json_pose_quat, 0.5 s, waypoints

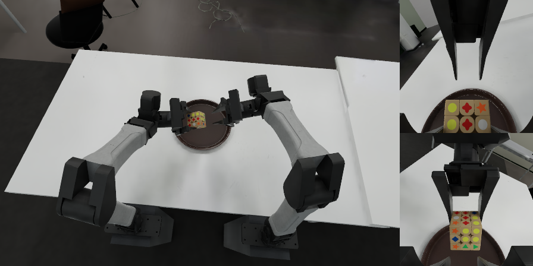R 376 -20 184, -2 90 -43, 92 19 35, 39. L 374 64 153, 31 -89 -32, -92 -19 -35, 52. Camera -22 20 820, 46 2 -89, 8 -100 2
{"right": {"position": [0.376, -0.020, 0.184], "rotation": [0.300, -0.458, -0.712, -0.440], "gripper": 0.039}, "left": {"position": [0.374, 0.064, 0.153], "rotation": [0.241, 0.561, -0.589, 0.530], "gripper": 0.052}}

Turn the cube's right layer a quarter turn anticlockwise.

{"right": {"position": [0.371, -0.051, 0.189], "rotation": [0.249, -0.621, -0.613, -0.421], "gripper": 0.000}, "left": {"position": [0.428, 0.046, 0.100], "rotation": [0.254, 0.635, -0.623, 0.380], "gripper": 0.012}}
